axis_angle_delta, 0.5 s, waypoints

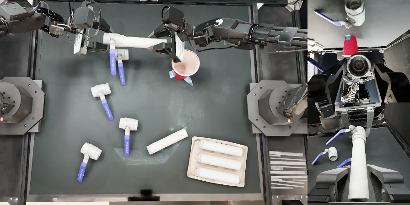R 190 -9 142, 1 87 -49, 99 -6 -10, 32. L 199 119 139, -5 -86 -50, 100 -7 2, 42. Camera -116 6 863, 15 -3 -99, 0 -100 4

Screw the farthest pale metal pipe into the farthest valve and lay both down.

right position: 11.3 5.5 -7.0; rotation: 0.52 -0.13 -0.84 4.5; gripper: 0.0
left position: 11.3 5.1 -6.9; rotation: -0.09 -0.69 -0.71 3.3; gripper: 0.0
